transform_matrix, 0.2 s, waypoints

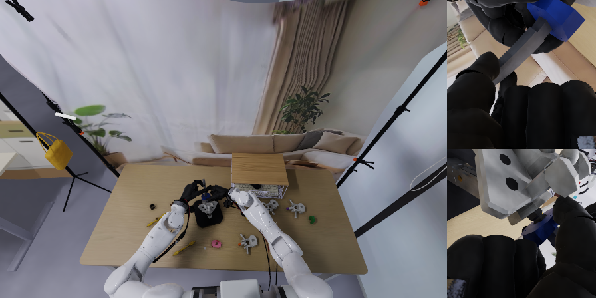R 546 114 180, -32 93 -15, -88 -23 41, 38, tips -5 -120 210, 7 -165 203, -20 -127 106, -7 -125 94, 13 -116 90. L 567 129 264, 24 -97 1, 96 24 -13, 14, tips -10 141 204, 5 157 195, -19 130 105, -5 128 94, 12 123 87. Camera -52 61 1270, 67 -4 -74, -5 -100 1
right matrix: -0.351 -0.879 -0.322 0.546 -0.269 -0.234 0.934 0.114 -0.897 0.415 -0.154 0.180; gripper: 0.038; thumb: -0.005 -0.120 0.210; index: 0.007 -0.165 0.203; middle: -0.020 -0.127 0.106; ring: -0.007 -0.125 0.094; little: 0.013 -0.116 0.090
left matrix: -0.120 0.963 0.243 0.567 -0.039 0.240 -0.970 0.129 -0.992 -0.126 0.009 0.264; gripper: 0.014; thumb: -0.010 0.141 0.204; index: 0.005 0.157 0.195; middle: -0.019 0.130 0.105; ring: -0.005 0.128 0.094; little: 0.012 0.123 0.087

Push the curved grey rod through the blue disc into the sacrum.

right matrix: -0.350 -0.880 -0.321 0.546 -0.268 -0.234 0.934 0.114 -0.897 0.413 -0.154 0.180; gripper: 0.024; thumb: -0.006 -0.119 0.210; index: 0.007 -0.166 0.203
left matrix: -0.125 0.962 0.244 0.565 -0.040 0.241 -0.970 0.129 -0.991 -0.131 0.008 0.258; gripper: 0.000; thumb: -0.011 0.141 0.204; index: 0.005 0.158 0.196
